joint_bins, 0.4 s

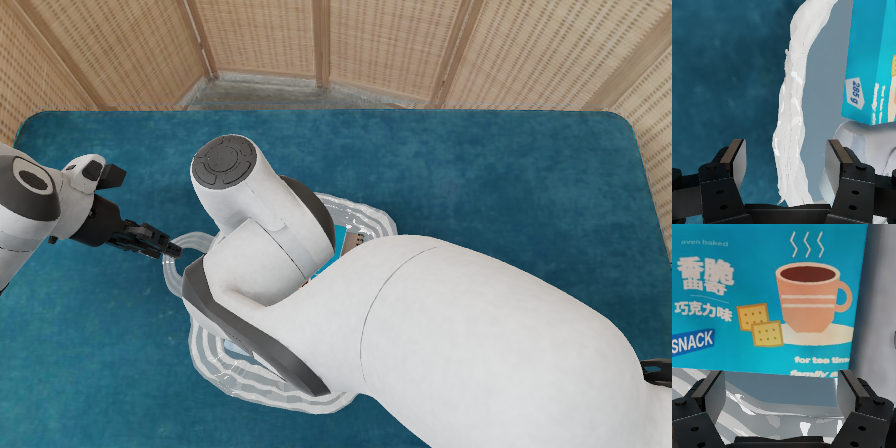R joints 17 20 23 -122 -12 140 99, 440 116 127, 1 -1 -100, -100 9 -1, 68. L joints 11 9 8 -138 -37 124 8, 426 299 124, -7 -54 -84, -9 -83 55, 49. Camera 232 -7 856, 35 1 -94, 8 -100 2

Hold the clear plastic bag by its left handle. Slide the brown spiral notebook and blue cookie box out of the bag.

142 155 119 143 116 139 141 204 128 130 127 128 127 130 130 68
